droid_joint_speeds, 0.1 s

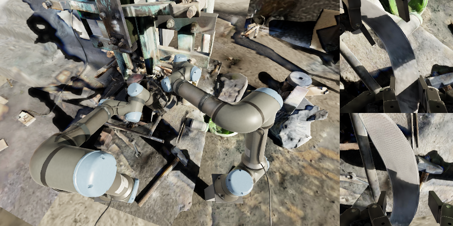R joints -52 -114 -79 -87 107 64, 514 -33 664, -32 13 -94, -47 -88 4, 58. L joints -100 -90 -120 -44 66 49, 451 34 661, 18 -44 -88, -90 -44 3, 30. Camera -125 -23 1502, 55 1 -84, 1 -100 -1

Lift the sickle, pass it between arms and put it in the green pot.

[0.00, 0.00, -0.01, 0.01, 0.00, 0.01, 0.33, 0.00, 0.00, 0.00, 0.00, 0.00, 0.00, 1.00]
